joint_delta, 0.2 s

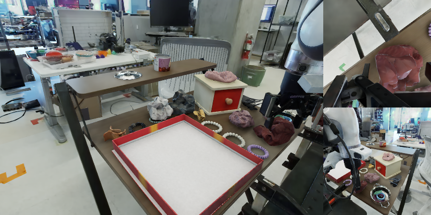R joints -12 27 -4 -145 7 172 12, 422 -134 51, -1 0 -100, 55 83 0, 83. Camera 278 428 336, 69 -55 -46, -61 -79 4

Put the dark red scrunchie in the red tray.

R494499503501497500491500
